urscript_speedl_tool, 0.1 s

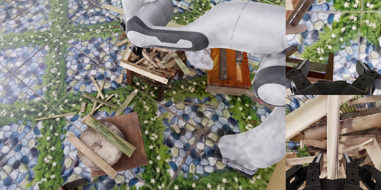R -6 674 501, 11 99 -3, 75 -6 66, 36. L -127 670 -169, 1 100 -3, 79 -2 -61, 85. Camera 987, -2 92 38, 100 2 0

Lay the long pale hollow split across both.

speedl(in_tool([0.000, 0.000, 0.000, 0.00, 0.00, 0.00]), a=5) # right
rq_move(157) # right
speedl(in_tool([0.000, 0.000, 0.000, 0.00, 0.00, 0.00]), a=5) # left
rq_move(0) # left
